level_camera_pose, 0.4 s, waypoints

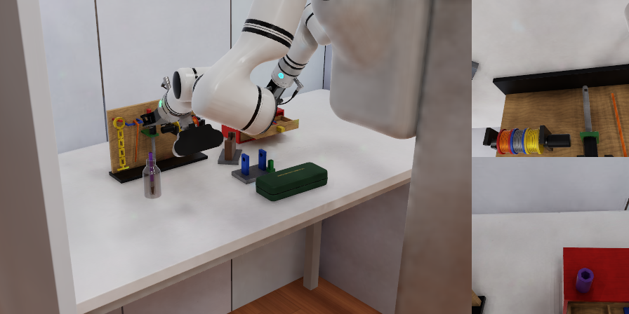R 56 493 1447, -37 80 46, 78 0 63, 24. L -174 444 1255, -33 49 81, -92 5 -40, 21. Camera 578, 0 39 92, 100 0 0
R514623612463580546578500563024 L457611564467549581408505460021

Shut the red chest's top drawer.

R526624605462580546578500563024 L460611554471551581415525453021
